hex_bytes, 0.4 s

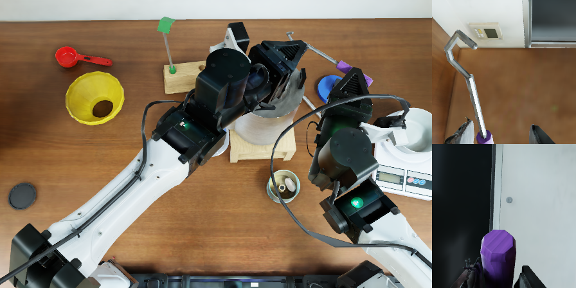R 229 545 318, 33 0 94, 4 100 -1, 15. L 127 515 350, 73 17 66, 14 -99 10, 35. Camera 898, -1 94 35, 100 1 0

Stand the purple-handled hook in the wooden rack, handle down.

7FC7F97FF7FC7FC7F4FFF80580D7F980880B807A4E
